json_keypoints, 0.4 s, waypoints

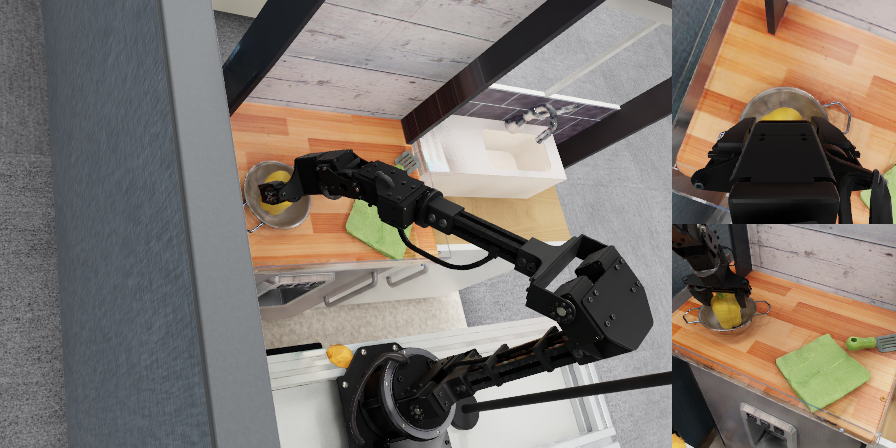R 287 128 55, 36 14 -92, 35 -94 0, 55. Camera -2 500 700, 29 -54 -79, -19 -84 51
{"arm": {"points": [243.3, 111.3, 165.4, 273.9, 162.5, 54.8, 300.1, 92.6, 54.8]}}

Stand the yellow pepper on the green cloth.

{"arm": {"points": [242.3, 109.1, 156.7, 273.2, 155.5, 45.4, 296.3, 93.5, 45.7]}}
